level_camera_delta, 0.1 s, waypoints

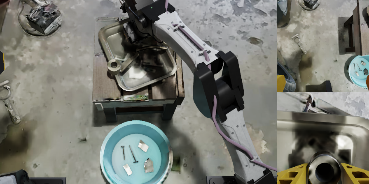R -1 822 485, -17 92 35, 88 -1 47, 37. L -352 548 253, 2 88 47, 100 -2 -2, 94. Camera 1201, 0 95 32, 100 0 0

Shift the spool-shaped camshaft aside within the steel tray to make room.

R491481503503495503463 L500500500
